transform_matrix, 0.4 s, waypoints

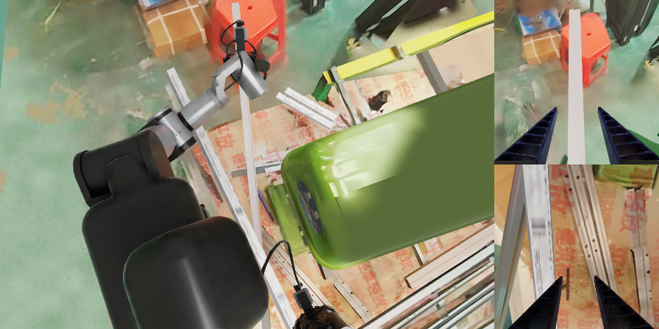R 230 -282 108, -1 14 -99, 100 6 0, 44. L 376 564 105, 21 63 -75, 95 -32 0, 57. Camera 156 15 1157, 8 18 -98, 92 -40 0
right matrix: -0.058 0.998 -0.009 0.230 0.988 0.058 0.142 -0.282 0.142 -0.001 -0.990 0.108; gripper: 0.044
left matrix: 0.237 0.948 0.213 0.376 0.707 -0.318 0.632 0.564 0.667 0.001 -0.745 0.105; gripper: 0.057

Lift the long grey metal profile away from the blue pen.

right matrix: -0.058 0.998 -0.009 0.230 0.988 0.058 0.142 -0.283 0.142 -0.001 -0.990 0.108
left matrix: 0.259 0.952 0.165 0.372 0.807 -0.307 0.504 0.563 0.530 0.002 -0.848 0.050; gripper: 0.049
